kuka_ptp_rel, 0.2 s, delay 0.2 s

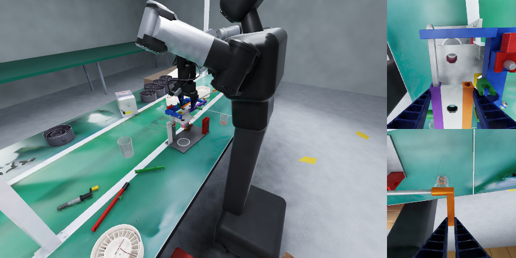R joints -78 -83 65 -115 -113 94 -30, 231 -258 257, -30 3 -95, -13 -99 1, 12. L joints -114 51 -97 -120 -79 -68 97, 278 70 220, 1 9 -100, 99 -14 0, 64. Camera -163 769 644, 41 -72 -56, -87 -50 0

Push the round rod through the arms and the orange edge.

R: PTP_REL {A1 -0.22, A2 0.40, A3 0.06, A4 0.00, A5 -0.12, A6 -0.16, A7 0.47}
R: GRIP(0.0)
L: GRIP(22.6)
